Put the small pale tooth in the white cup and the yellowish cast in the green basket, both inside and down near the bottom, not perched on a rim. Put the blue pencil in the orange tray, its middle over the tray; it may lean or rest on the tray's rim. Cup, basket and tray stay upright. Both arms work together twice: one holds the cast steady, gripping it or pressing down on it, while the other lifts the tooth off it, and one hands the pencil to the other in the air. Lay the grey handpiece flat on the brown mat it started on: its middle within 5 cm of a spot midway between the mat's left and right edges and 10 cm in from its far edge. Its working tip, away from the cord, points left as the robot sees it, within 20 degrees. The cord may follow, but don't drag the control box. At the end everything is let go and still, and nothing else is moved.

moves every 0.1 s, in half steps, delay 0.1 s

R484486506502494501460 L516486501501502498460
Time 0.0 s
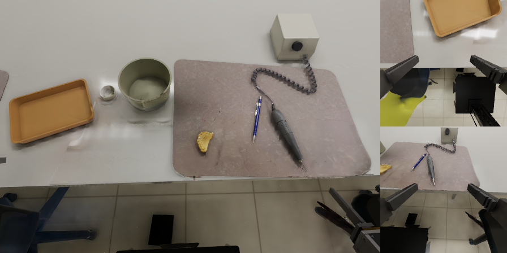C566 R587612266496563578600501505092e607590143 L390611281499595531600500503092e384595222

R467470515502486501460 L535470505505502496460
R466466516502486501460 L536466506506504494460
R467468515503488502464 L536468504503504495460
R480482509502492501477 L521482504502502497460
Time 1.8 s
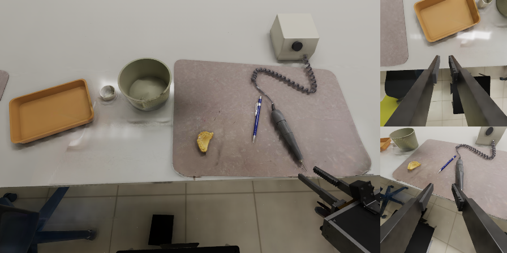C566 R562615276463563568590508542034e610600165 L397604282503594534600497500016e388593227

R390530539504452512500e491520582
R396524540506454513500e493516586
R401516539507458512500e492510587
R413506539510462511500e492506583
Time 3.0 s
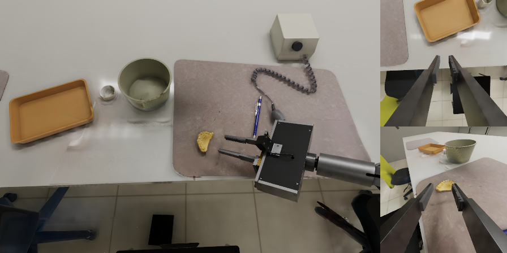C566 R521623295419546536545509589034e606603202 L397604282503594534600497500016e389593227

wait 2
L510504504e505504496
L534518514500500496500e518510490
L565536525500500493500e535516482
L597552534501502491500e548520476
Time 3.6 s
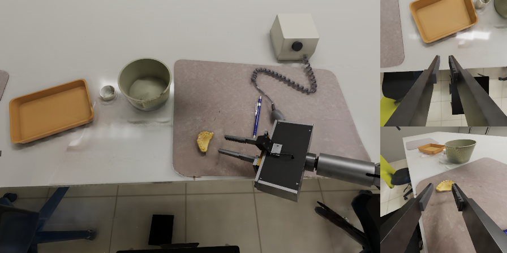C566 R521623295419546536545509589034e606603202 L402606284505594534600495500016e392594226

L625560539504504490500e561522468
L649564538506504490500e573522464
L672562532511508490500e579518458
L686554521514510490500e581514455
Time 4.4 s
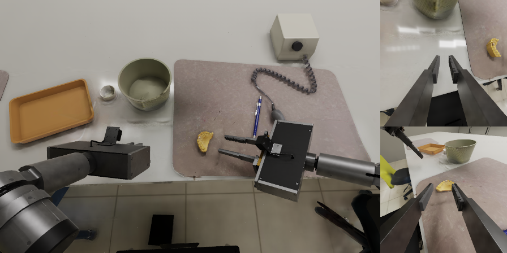C566 R521623295419546536545509589034e606603202 L473626295524584548597481485016e422599210

L647474485520514487500e551492468
L610474484515510488500e537492476
L564480489510506492500e523494486
L524492496e508498495
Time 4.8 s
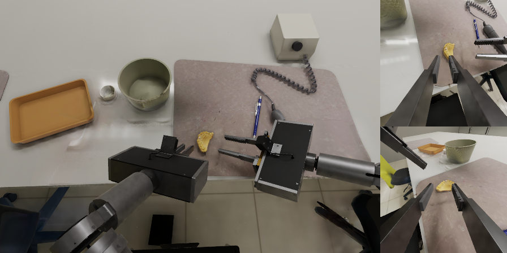C566 R521623295419546536545509589034e606603202 L502621292536575556593475473016e432598204

L506498499
L500500500
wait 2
R488510511e489502510
R462536533e465504525
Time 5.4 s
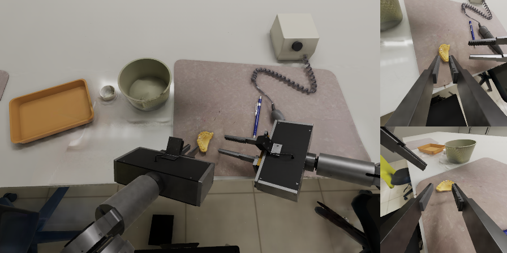C566 R521623295419546536545509589034e605603202 L503620292537574556593474472016e433598203

R443552542e448504533
R452544531e457502527
R478518512e481500511
R494500501
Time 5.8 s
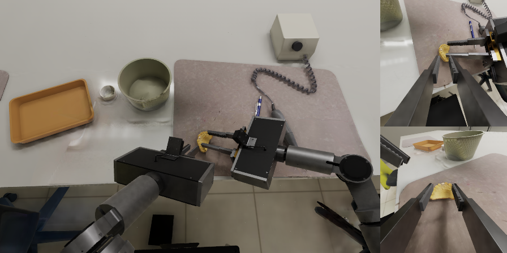C566 R511631302418545536544509589034e598604207 L503620292537574556593474472016e433598203

hold
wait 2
R500504500
R501506498
R501506498
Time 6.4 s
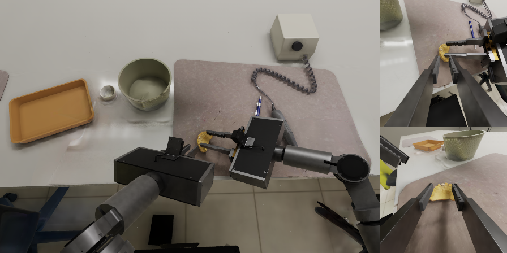C566 R511632302418545536544509589034e597604207 L503620292537574556593474472016e433598203

R503506499
R503506499
R501508498
R500506500
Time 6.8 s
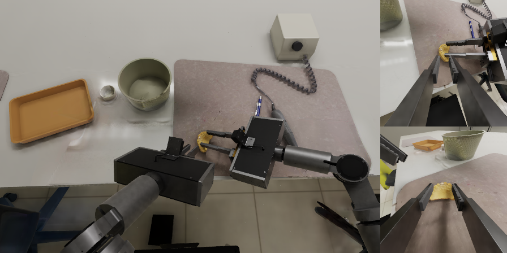C566 R511632302418545536544509589034e597604207 L503620292537574556593474472016e433598203

R501506498
R503506499
R503508499
R500500500
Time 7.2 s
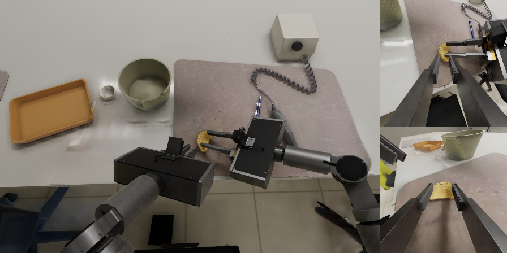C566 R511633302418544536544509589034e597604207 L503620292537574556593474472016e433598203

R500500500
R501504498
hold
L500510514e499498509
L499530539e493496522
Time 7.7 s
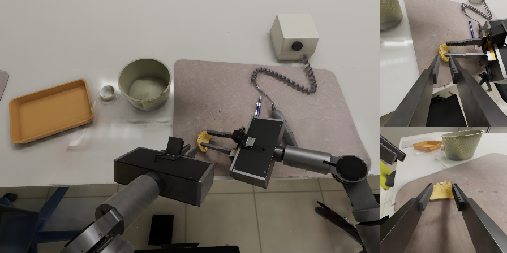C566 R511633302418544537545509589034e597604207 L503621292537574556593474472016e433598204

L496534543e492496523
L498516522e497496512
L500502504
hold
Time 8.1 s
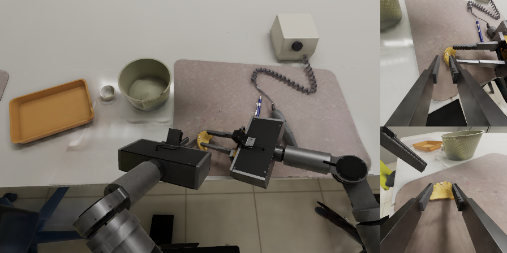C566 R511633302418544537545509589034e597604207 L503626299537574556593474473016e432597206

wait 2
L506508506e504496505
L518520516e509492513
L521522516e509490513
L511508509e506494506
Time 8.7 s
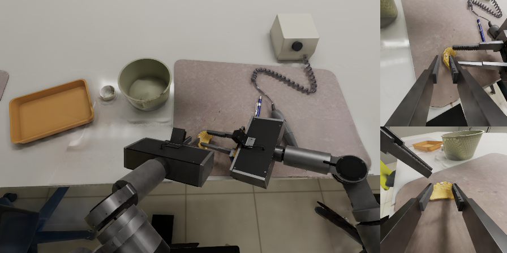C566 R511633302418544537545509589034e597604207 L505629300537574556593475472016e432597207

hold
hold
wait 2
L505510508e503496507
L515528521e506490516
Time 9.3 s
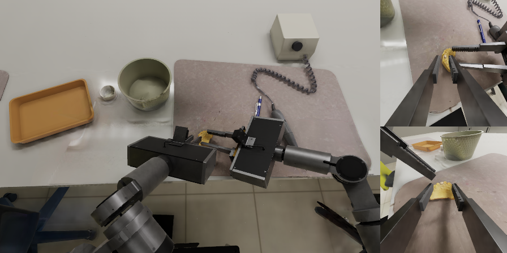C566 R511633303418544537545509589034e597604207 L506629302537574557593475472015e433596208

L517528525e507488519
L509510513e505494510
hold
hold
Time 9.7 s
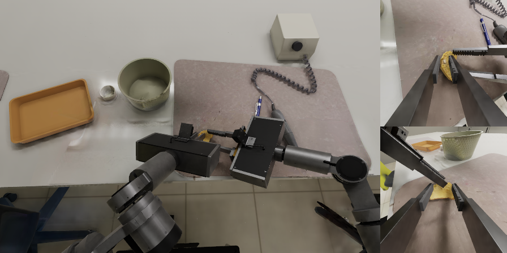C566 R511633303418544537545509589034e597604207 L509633305537573557593474472015e434595211

hold
hold
L500500500500500500490
L500502500500500500490
hold
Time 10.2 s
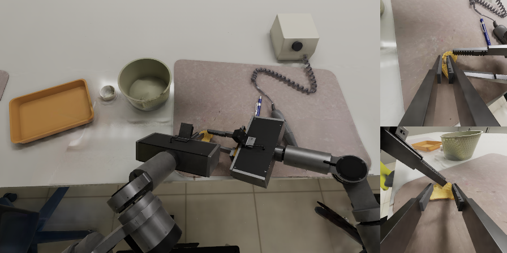C566 R511633303418544537545509589034e597604207 L509633305537573557593474472006e434595211

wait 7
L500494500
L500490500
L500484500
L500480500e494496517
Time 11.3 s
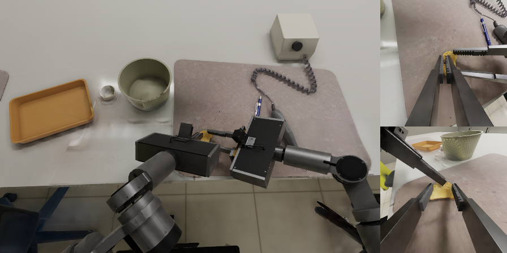C566 R511633303418544537545509589034e597604207 L508633305537574556593475473004e434594211

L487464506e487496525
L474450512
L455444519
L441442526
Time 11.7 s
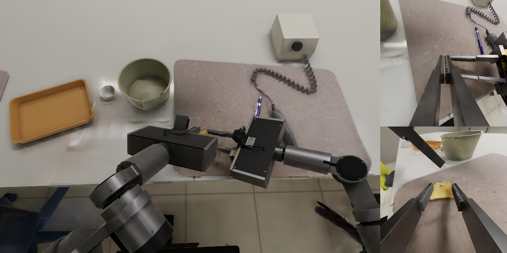C566 R511633303418544537545509589034e597604207 L505624307538574556592474472002e432594214

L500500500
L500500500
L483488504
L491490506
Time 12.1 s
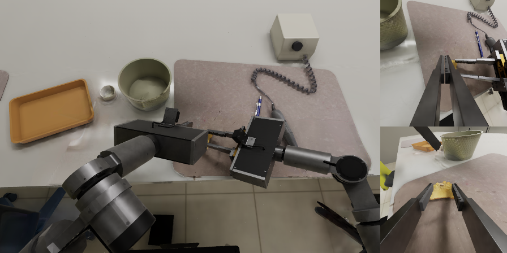C566 R511633303418544537545509589034e597604207 L500619309538574556592474472002e431593216

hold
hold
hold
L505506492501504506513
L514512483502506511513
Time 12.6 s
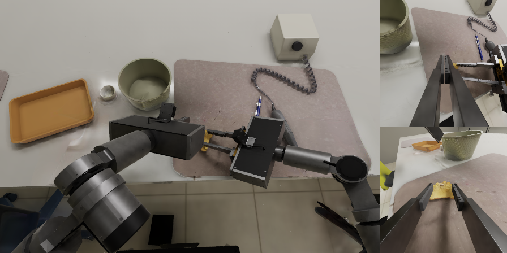C566 R511633303418544537545509589034e597604207 L500618309537573557593475472005e430593217

L514512483502506511505
L512510484501506510500
L511510486501506510500
L511508486502506508500
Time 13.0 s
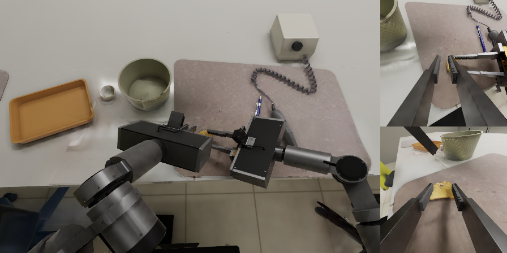C566 R511633303418544537545509589034e597604207 L503621305534576556593483467014e431593217

L509508487502504508500
L508506488502504508500
L508504491501504506500
L507506493500504504500
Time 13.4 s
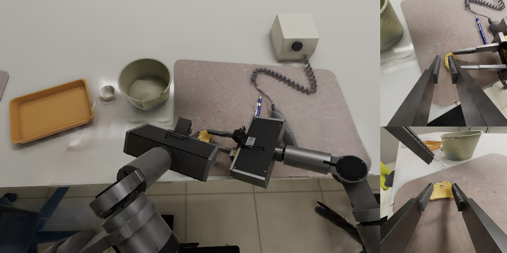C566 R511633303418544537545509589034e597604207 L505623303531577555593489464014e433592217

L507508493501504506500
L507506493
L506504494501502503500
L505504496501502506500
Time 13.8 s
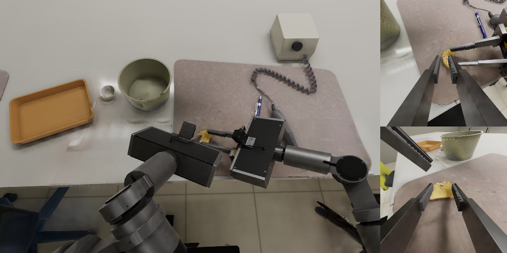C566 R511633303418544537545509589034e597604207 L506624301530578555592492461014e433592216

L505504496e514498490
L503504495501502503500e513500487
L503504495
L504504498501502503500
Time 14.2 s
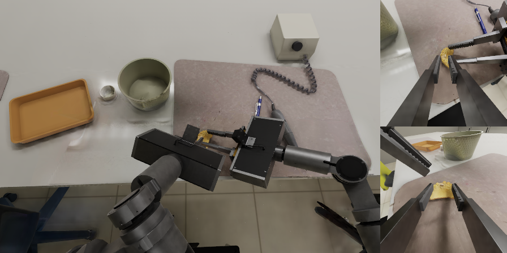C566 R511633303418544537545509589034e597604207 L507625300528578555592495460014e435592215

L503504502
L502504504
L502504501
L502502501
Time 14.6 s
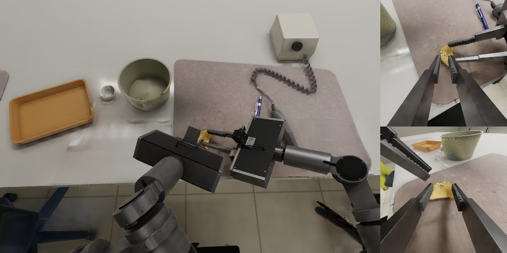C566 R511633303418544537545509589034e597604207 L507627299527579555591496460014e436592215

L501502503
L501504503
L503504502
L503502502
